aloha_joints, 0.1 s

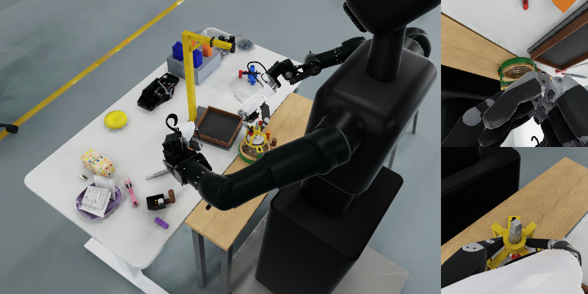R joints 46 -15 24 63 -104 17 29, 319 6 126, -61 51 -61, 63 78 2, 25, tips -15 121 191, -16 174 200, -26 128 150, -48 134 143, -69 139 137. L joints -51 44 -18 -66 97 -5 -31, 421 196 158, -35 -62 -70, 80 -59 11, 21, tips 57 134 191, 60 179 201, 60 135 146, 80 139 136, 101 145 128. Camera -145 775 1143, 40 -48 -78, -77 -64 0
[-0.887, 0.768, -0.306, -1.154, 1.695, -0.091, -0.543, 0.22, 0.057, 0.134, 0.191, 0.060, 0.179, 0.201, 0.060, 0.135, 0.146, 0.080, 0.139, 0.136, 0.101, 0.145, 0.128, 0.801, -0.263, 0.422, 1.102, -1.822, 0.296, 0.515, 0.26, -0.015, 0.121, 0.191, -0.016, 0.174, 0.200, -0.026, 0.128, 0.150, -0.048, 0.134, 0.143, -0.069, 0.139, 0.137]

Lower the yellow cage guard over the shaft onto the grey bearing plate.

[-0.887, 0.768, -0.306, -1.154, 1.695, -0.091, -0.543, 0.24, 0.057, 0.134, 0.191, 0.060, 0.178, 0.201, 0.060, 0.135, 0.146, 0.080, 0.139, 0.136, 0.101, 0.145, 0.128, 0.801, -0.263, 0.422, 1.104, -1.823, 0.296, 0.514, 0.39, -0.015, 0.119, 0.192, -0.016, 0.175, 0.200, -0.026, 0.128, 0.150, -0.048, 0.134, 0.143, -0.069, 0.139, 0.137]
